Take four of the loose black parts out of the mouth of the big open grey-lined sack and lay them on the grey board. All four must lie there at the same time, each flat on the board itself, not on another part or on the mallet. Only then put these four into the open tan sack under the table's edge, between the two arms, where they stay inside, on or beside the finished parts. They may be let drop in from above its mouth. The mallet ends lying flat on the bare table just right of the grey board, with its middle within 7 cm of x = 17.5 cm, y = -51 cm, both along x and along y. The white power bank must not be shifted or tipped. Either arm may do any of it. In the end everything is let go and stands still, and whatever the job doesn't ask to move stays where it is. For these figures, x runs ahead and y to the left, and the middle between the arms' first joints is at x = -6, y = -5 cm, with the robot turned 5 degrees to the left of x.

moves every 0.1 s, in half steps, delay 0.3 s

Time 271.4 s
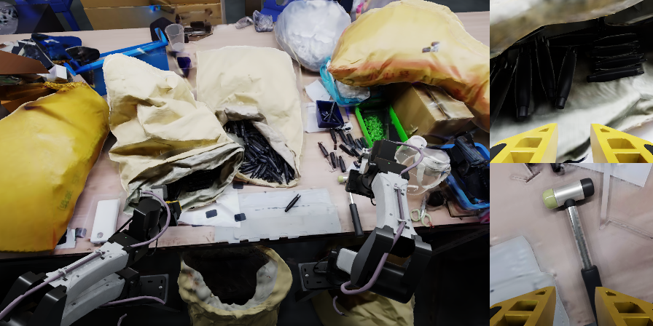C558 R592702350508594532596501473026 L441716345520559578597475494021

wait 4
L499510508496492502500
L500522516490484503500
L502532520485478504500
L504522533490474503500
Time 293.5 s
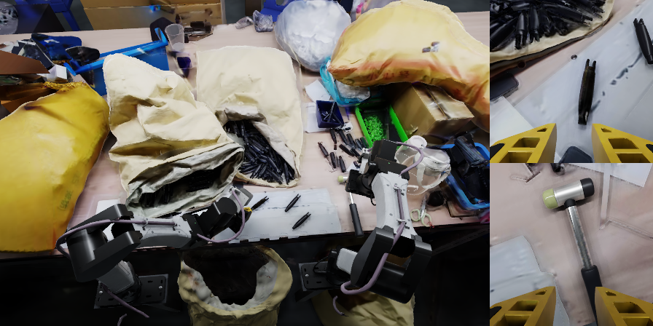C558 R592702350508594532596501473026 L496713339552558562579495438023

L307488500496422483500
L313502512497430488500
L322512522497440488500
L338530529497454494500
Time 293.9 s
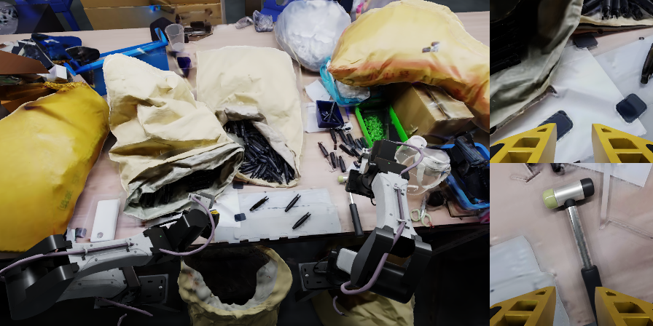C558 R592702350508594532596501473026 L467710336531560574595488470023

L354544527494470499500
L405560523492490503500
L449564520491504505500
L483556504489512505500
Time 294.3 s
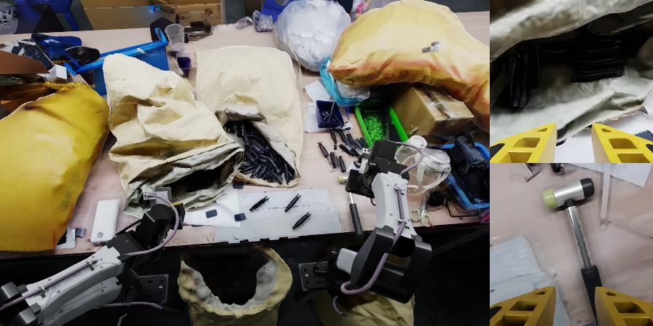C558 R592702350508594532596501473026 L438709343508557582598480504023

L492552485485512506500
L496532481491508505500
L495524487494504503500
L491524487496502504500
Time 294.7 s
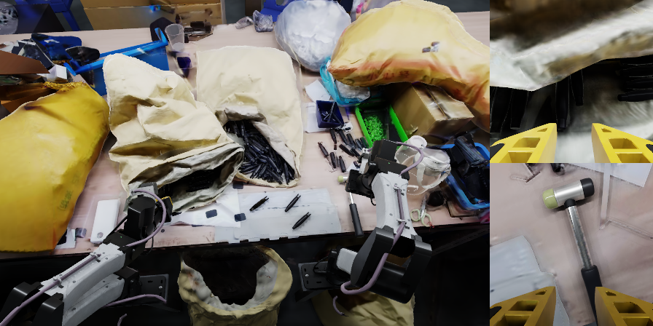C558 R592702350508594532596501473026 L432714347508558581598480505023

L491522487496502504500
L491520489496502504500
L495510493
L496504498
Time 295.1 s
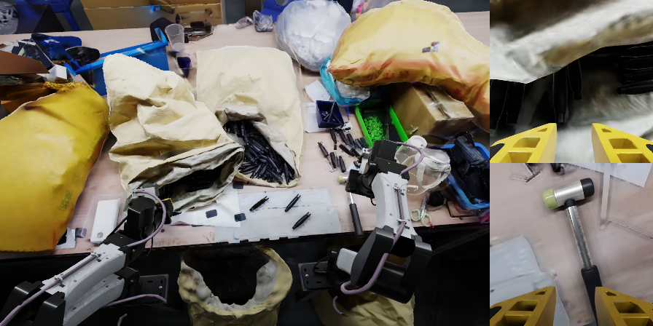C558 R592702350508594532596501473026 L432715347509559580598480504023

hold
hold
hold
hold
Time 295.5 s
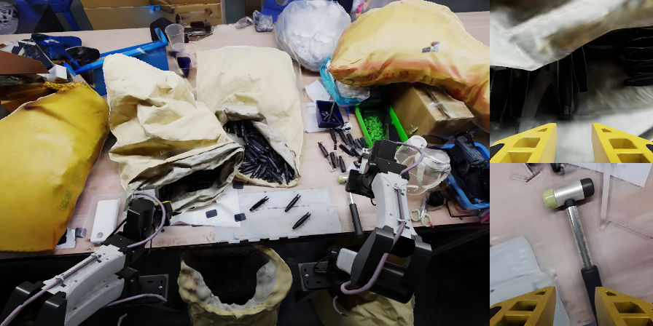C558 R592702350508594532596501473026 L432717346509560579598481503023

hold
L499512510492496503500
L498526520481494506500
L498530532477492507500
L499522542479492506500
L498526534481492504500
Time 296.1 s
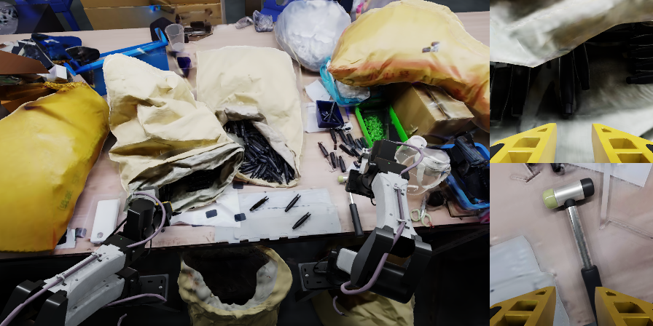C558 R592702350508594532596501473026 L431720346507564576599484505023

L498524532483492504500
L502516520490494501500
L503510510494496499500
L502506504
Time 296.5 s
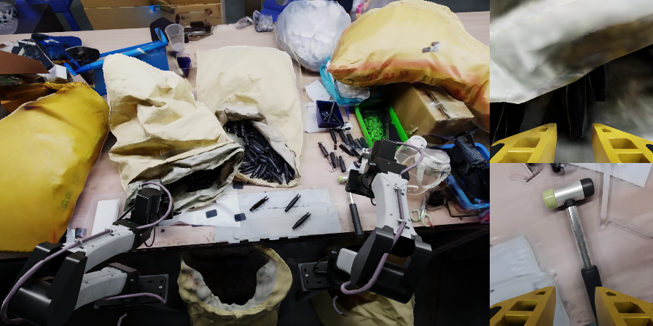C558 R592702350508594532596501473026 L430724352501572569599489510023

L502506504
L502506504
L502504504
L502504502
L502504498
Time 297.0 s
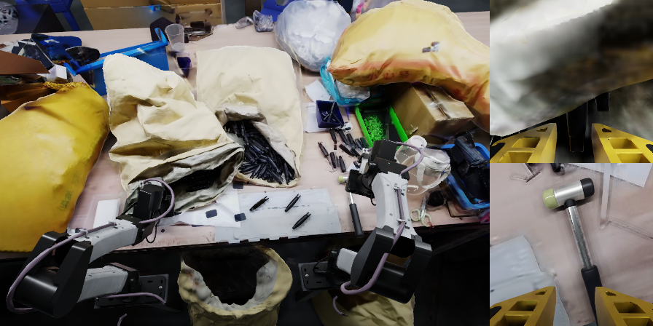C558 R592702350508594532596501473026 L430725353500573568599490511023

L500504498
L500504496
L500504496
L500504496
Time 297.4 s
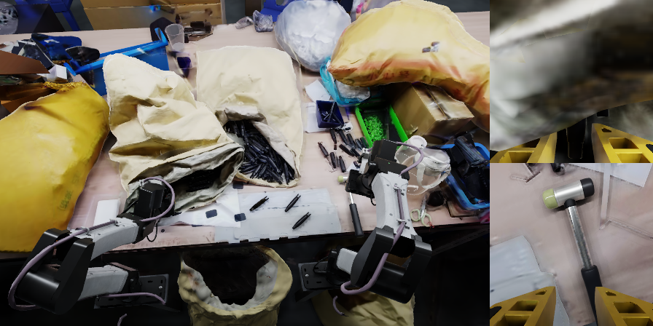C558 R592702350508594532596501473026 L430725354500573568599489512023

L500504496
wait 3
L502502498498500500476
L500502498498500500476
L500502498500500500487
L498502500500500502487
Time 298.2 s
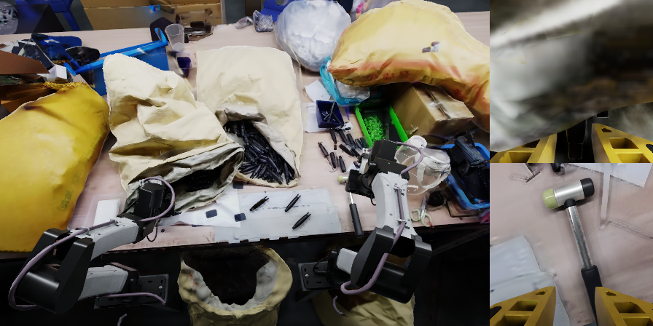C558 R592702350508594532596501473026 L431725354500573568599489512013

L498502498500500502487
L500486484506502499490
L501468470512504497490
L518448446510508501490
L538434432507512505490
L589432442511532511490
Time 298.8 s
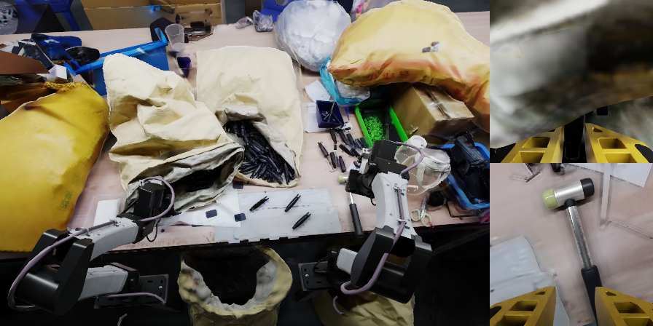C558 R592702350508594532596501473026 L430724352500573568599489512013

L628434458516546518490
L656440472525556509490
L668442475530558498490
L669454467530560485490
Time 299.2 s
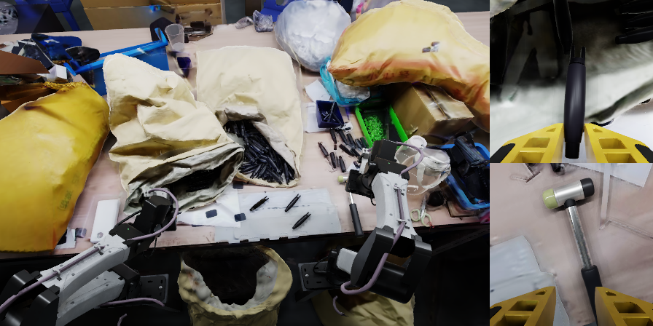C558 R592702350508594532596501473026 L443719336508577563600497491013

L673456464531562479490
L675460464529564479490
L674468460524564485490
L660476478517552490490
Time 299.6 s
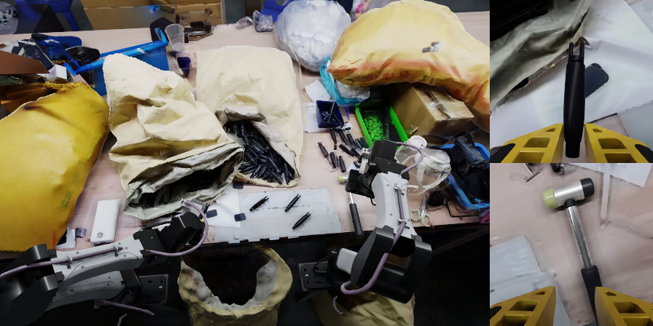C558 R592702350508594532596501473026 L467717329531571563591497459013

L649480497515538494490
L625488515510522497490
L608494521508514499490
L578496519506508497490
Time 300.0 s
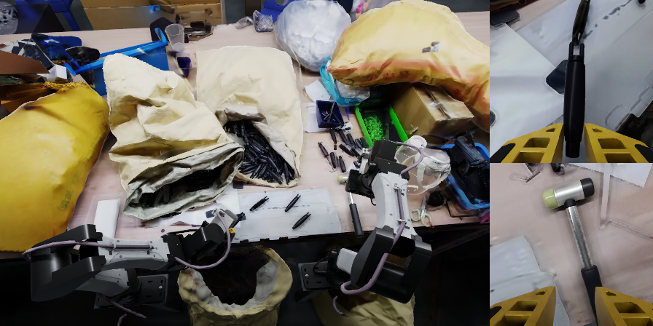C558 R591702350508594532596501473026 L492719323552565555575496434013

L558500517506506497490
L543500513506504499490
L541498513506504497490
L529496509504504498490
